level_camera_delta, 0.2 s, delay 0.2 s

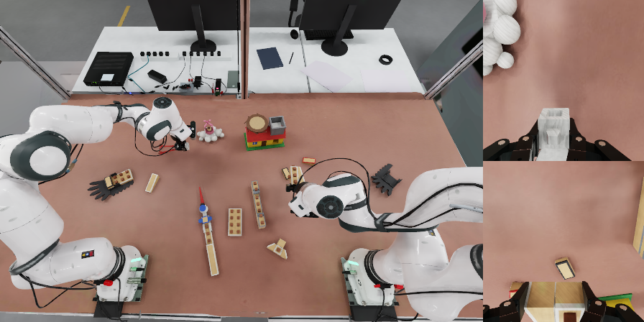R 247 897 315, 1 88 48, -100 -2 5, 64. L -316 977 571, 0 100 1, 8 1 -100, 32. Camera 1046, -1 90 44, 100 1 0

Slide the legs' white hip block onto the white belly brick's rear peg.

R343505495500469497460 L597504398500590501468
